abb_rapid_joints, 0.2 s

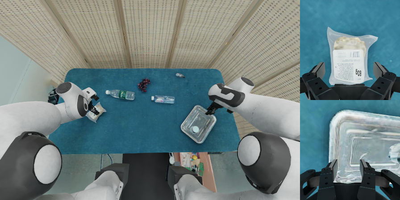R joints -12 22 -8 -123 10 132 51, 484 -412 79, -18 15 -97, -82 53 23, 40. L joints 15 14 5 -140 -2 154 14, 454 417 77, 0 0 -100, -60 -80 0, 85. Camera 216 20 891, 38 0 -93, 4 -100 2
T_ROB_R: MoveAbsJ [-12.3,22.1,-7.7,-123.4,10.3,132.2,50.5], vmax, fine, tool0;
T_ROB_R: g_MoveTo 40.1;
T_ROB_L: MoveAbsJ [15.3,13.5,4.6,-140.4,-2.1,153.9,13.5], vmax, fine, tool0;
T_ROB_L: g_MoveTo 84.9;

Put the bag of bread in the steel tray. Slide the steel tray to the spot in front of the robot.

T_ROB_R: MoveAbsJ [-12.7,26.7,-8.9,-116.2,10.2,127.6,54.3], vmax, fine, tool0;
T_ROB_R: g_MoveTo 39.9;
